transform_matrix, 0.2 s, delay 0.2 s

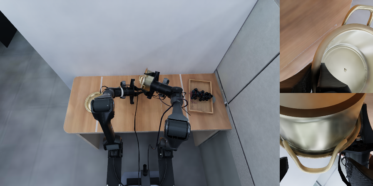R 346 -21 216, 57 75 -34, -75 31 -58, 89. L 353 -3 96, 33 -84 -44, 76 -4 64, 12. Camera -196 -21 1037, 49 3 -87, 1 -100 -2
right matrix: 0.335 -0.751 0.569 0.346 -0.586 0.307 0.750 -0.021 -0.738 -0.584 -0.337 0.216; gripper: 0.089
left matrix: 0.557 0.764 0.326 0.353 0.548 -0.043 -0.835 -0.003 -0.624 0.644 -0.443 0.096; gripper: 0.012

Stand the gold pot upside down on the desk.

right matrix: 0.347 -0.756 0.555 0.349 -0.580 0.292 0.760 -0.019 -0.737 -0.586 -0.337 0.217; gripper: 0.090
left matrix: 0.559 0.763 0.326 0.353 0.548 -0.045 -0.835 -0.003 -0.623 0.645 -0.443 0.096; gripper: 0.000
